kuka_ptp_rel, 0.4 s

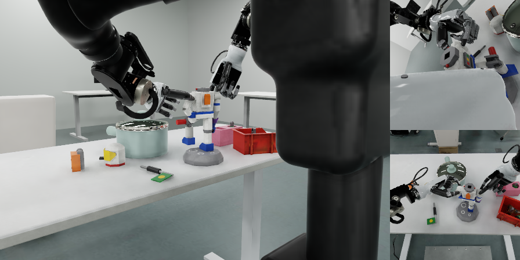R joints 120 -26 -45 87 17 16 -23, 379 -77 196, -18 90 -40, 72 -16 -67, 42, tips -68 128 182, -65 183 195, -65 125 142, -84 131 131, -103 137 119. L joints -61 36 2 -85 31 12 -22, 398 7 190, -21 -98 2, 98 -21 -1, 26, tips 38 113 195, 42 173 210, 45 124 155, 66 127 146, 87 134 139. Camera -271 556 254, 75 -64 -18, -65 -76 0

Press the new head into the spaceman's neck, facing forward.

R: PTP_REL {A1 -1.38, A2 -3.99, A3 -3.04, A4 -2.47, A5 -10.45, A6 3.06, A7 5.35}
R: GRIP(42.0)
L: GRIP(0.4)
